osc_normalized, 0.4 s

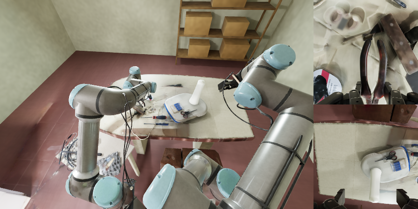R 371 -334 442, 48 -2 -88, 2 100 -1, 88. L 714 173 37, -1 1 -100, -43 90 1, 41. Camera -126 39 940, 65 -1 -76, -5 -100 -3

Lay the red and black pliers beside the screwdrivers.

[0.000, 0.000, 0.000, 0.000, 0.000, 0.000, -1.00, -0.558, -0.337, 0.119, 0.000, -0.001, 0.519, 0.99]
